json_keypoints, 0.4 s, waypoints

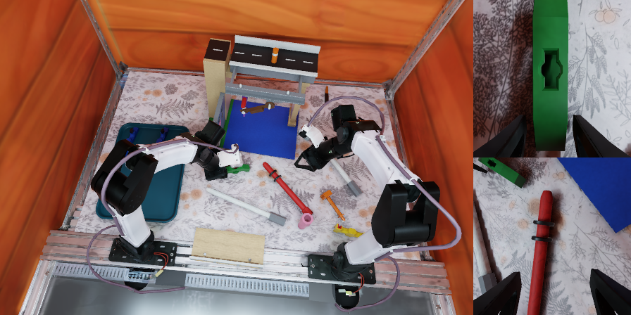R 306 -171 124, 6 54 -84, 74 -59 -33, 54. L 290 85 22, 10 -39 -92, -96 -27 1, 38. Camera -135 19 940, 47 2 -88, 8 -100 2
{"right": {"points": [298.0, -235.2, 224.5, 278.3, -148.4, 135.8, 332.9, -192.6, 111.6]}, "left": {"points": [277.8, 131.1, 132.2, 262.4, 77.0, 22.3, 317.8, 92.4, 22.0]}}

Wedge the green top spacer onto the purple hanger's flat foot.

{"right": {"points": [368.0, -269.0, 185.4, 408.6, -191.3, 96.1, 443.1, -252.9, 86.6]}, "left": {"points": [275.4, 140.3, 165.4, 259.9, 85.0, 56.0, 316.3, 100.5, 55.8]}}
